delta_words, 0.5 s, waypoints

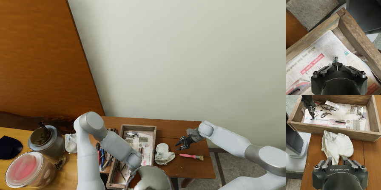R 249 1045 437, -49 87 -1, -1 0 100, 30. L -39 1180 285, 6 100 -6, -69 0 -72, 4. Camera 1200, 0 74 68, 100 0 0

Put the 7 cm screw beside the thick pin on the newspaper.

R right 0 tipaway 0 open 1 L right 4 up 23 away 16 cw 14 close 4
